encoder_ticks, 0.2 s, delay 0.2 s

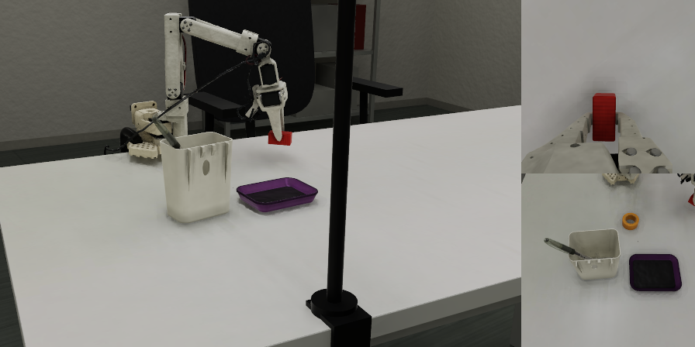R joints -56 1 19 60 -98, 125 177 54, 11 15 -98, 71 -70 -3, 19. Camera 1021 -453 335, -79 52 -31, 55 84 0
1408,2055,2259,2730,929,19

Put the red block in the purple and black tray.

1565,2054,2192,2785,930,0
